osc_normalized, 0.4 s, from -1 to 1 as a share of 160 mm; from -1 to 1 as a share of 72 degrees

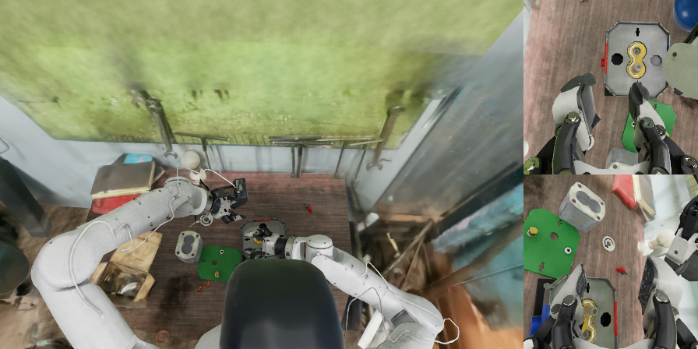R 376 50 225, 26 89 -37, 75 6 65, 58. L 469 71 251, 13 -70 -70, -98 -17 -1, 33. Camera 78 20 1211, 49 -1 -87, 1 -100 2

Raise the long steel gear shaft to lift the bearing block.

[0.078, -0.182, -0.008, -0.002, 0.149, 0.014, 0.03, -0.187, -0.046, -0.296, 0.000, 0.000, 0.000, 0.43]
